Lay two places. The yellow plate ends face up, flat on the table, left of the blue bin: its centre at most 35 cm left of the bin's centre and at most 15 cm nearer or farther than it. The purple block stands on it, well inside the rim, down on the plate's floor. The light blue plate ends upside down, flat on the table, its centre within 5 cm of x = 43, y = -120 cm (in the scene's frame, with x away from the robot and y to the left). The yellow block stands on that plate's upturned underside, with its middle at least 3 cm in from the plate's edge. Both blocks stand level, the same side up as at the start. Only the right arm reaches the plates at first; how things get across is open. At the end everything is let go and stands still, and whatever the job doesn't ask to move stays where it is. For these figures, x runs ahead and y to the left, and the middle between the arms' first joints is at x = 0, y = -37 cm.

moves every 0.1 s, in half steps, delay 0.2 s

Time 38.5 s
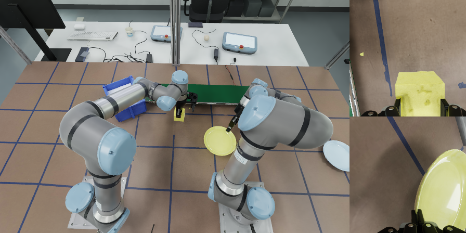C559 R581743369457576452449435443004 L510735395500600500485500401050

L511512481
L505508490
L504506494
L502504496
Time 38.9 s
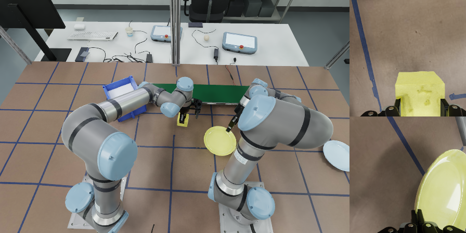C559 R581743369457576452449435443004 L515738387500600500479500402050

L500504496
L500504498
L500504498
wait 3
R500508502 L500510498
R500518502 L500518498
R500526502 L500524500
R500534502 L500530500
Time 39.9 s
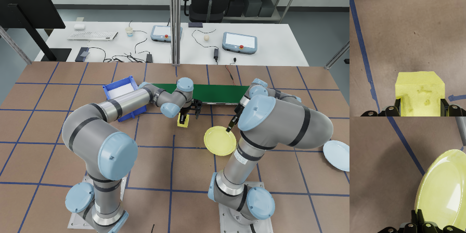C559 R581743369457576452449435443004 L515739387500600500479500402050

R500540500 L500532500
R500540500 L500534500
R500542500 L500534500
R500540498 L500534500
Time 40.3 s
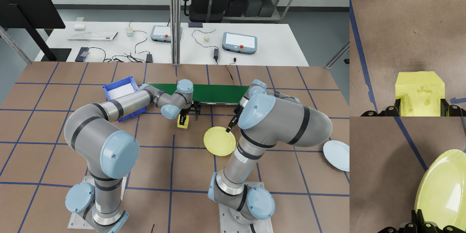C559 R581746370457577452449436443004 L515742387500600499479500402050

R500538498 L500532500
R500534498 L500530500
R500524498500500500514 L500524500
R500516498500500500512 L500520500
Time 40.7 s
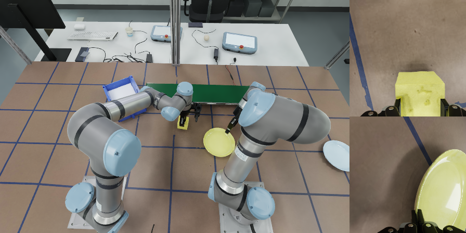C559 R581750370457577452449436443004 L515746386500600499479500402050

R500506498500500500520 L500514500502500500522
R502498500498500500520 L500510500502500500522
R506490504498500500513 L500502500502500500528
R510482509498500500511 L500496502500500500528
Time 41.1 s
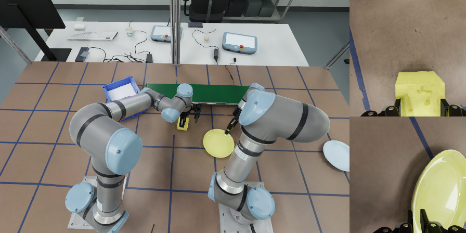C559 R581752370457577453449436443015 L515749386500600500479500402050

R513474513500500500507 L500486502500500500527
R513468513500500500505 L500478502500500500512
R511464511 L500468502
R510460509 L500460504
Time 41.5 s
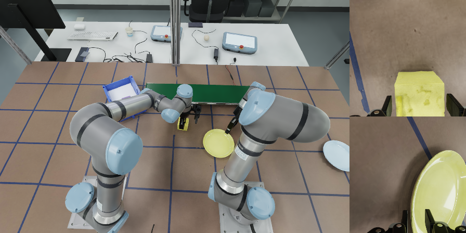C559 R582750371457577452449436443027 L515749386500600500479500402077

R508458508 L500456504
R506456506 L500454504
R504456504 L500452504502500500481
R504456504 L500452504502500500481
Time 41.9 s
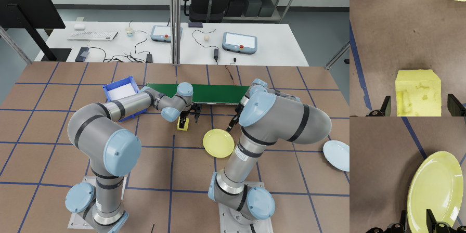C559 R583746372457577452449436443030 L515746386500600499479499402078

R504456504 L500452504502500500466
R504456504 L500452502500500500465
R504456504 L500452502500500500460
R504456504 L500452502500500500469
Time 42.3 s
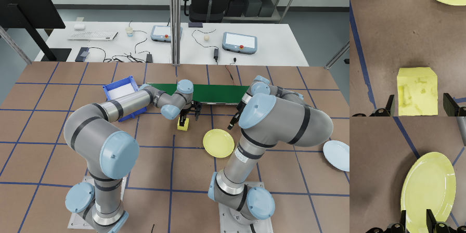C559 R584741373457577452449436443030 L515741386500600500478500402064

R502466502 L500462502502500500478
R502478502 L500472502502500500485
R502488502 L500480504502500500494
R502494500 L500486504
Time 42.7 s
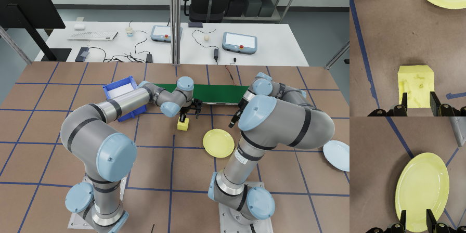C559 R584736373457577452449436443030 L515737386500600499478499402034

L500490504
L500492502
L500492502
L500492502
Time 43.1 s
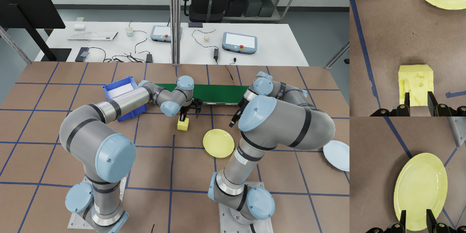C559 R584735373457577452449436443030 L515735386500600500478499402028

L502494502
L500494502
L500496502
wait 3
R506504502500502498500
R526514507502504492500
R559528513503510482500
R597544521505516470500
R641560525506524458500
